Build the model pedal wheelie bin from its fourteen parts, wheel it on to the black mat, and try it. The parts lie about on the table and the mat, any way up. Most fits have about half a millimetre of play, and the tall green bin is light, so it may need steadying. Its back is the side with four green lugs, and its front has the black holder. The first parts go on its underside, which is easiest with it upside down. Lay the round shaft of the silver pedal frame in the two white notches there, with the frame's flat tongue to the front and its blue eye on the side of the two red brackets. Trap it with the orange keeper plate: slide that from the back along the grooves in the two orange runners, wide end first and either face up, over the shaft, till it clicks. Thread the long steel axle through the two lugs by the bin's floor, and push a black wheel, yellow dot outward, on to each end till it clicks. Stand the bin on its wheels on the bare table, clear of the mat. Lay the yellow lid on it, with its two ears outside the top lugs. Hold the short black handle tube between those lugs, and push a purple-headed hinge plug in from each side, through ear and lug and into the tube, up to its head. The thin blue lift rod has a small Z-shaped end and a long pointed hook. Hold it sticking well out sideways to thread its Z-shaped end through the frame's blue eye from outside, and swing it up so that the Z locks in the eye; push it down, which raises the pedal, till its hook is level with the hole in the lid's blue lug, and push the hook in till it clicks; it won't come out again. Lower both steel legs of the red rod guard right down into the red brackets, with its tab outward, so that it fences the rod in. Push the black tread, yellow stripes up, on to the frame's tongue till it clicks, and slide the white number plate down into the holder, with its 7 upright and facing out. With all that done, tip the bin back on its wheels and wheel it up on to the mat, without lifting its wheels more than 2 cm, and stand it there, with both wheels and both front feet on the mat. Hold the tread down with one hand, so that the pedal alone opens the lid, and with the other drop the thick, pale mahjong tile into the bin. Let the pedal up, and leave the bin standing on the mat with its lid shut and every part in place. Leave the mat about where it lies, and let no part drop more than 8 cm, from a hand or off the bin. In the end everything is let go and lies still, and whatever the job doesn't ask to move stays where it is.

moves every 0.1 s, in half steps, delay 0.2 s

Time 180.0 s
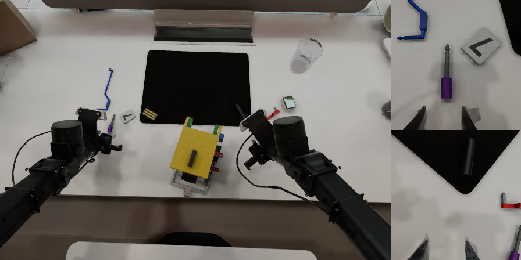C569 R545675315482583553584485552031 L434680319512577563598500481028

R470520581503510529500
R473514558502506522500
R477508542502504517500
R484496525503500511500
R488488514505500507500
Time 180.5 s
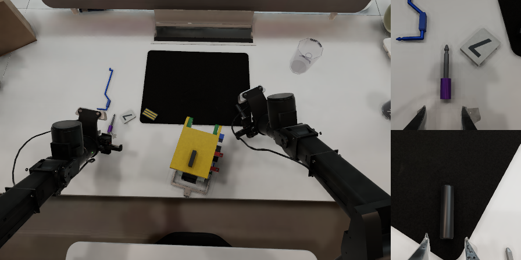C569 R540682331474580554590500544031 L434680319512577563598500481028

R490486510506498506500
R493486510504498505500
R492486507504498505500
R492488507504498505500
R494492506
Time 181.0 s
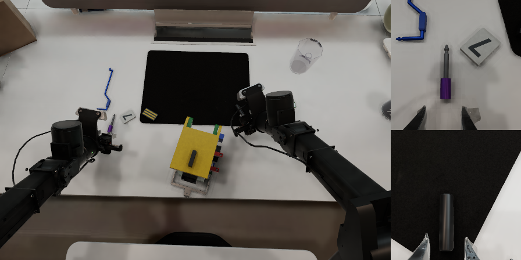C569 R539682332473579554590501544031 L434680319512577563598500481028

R495494504
R499496502
R499496502
hold
R495510509 L501512512
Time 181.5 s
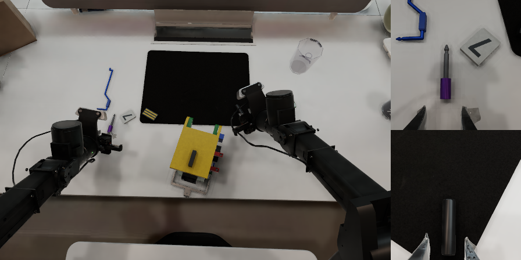C569 R538681333471578555590502544031 L434680319512577563598500481028

R491520516500496500500 L500520521
R490524515 L500522521500498500500
R491524509 L501516519
R491518509 L500514516
R491516509 L500512516
R493516510 L500512513
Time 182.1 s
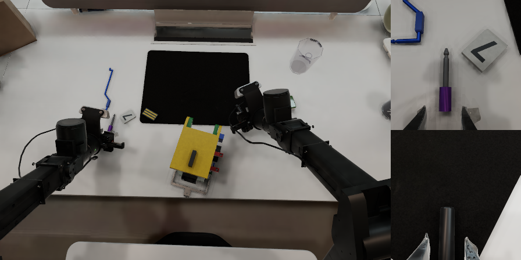C569 R537685336470578555589503545031 L434685322512577563598500481028

R494512506 L499508511
R496512507 L499508511
R496514507 L499508511
R496514507 L499510511
R496510503501500498469 L498506508500498500472
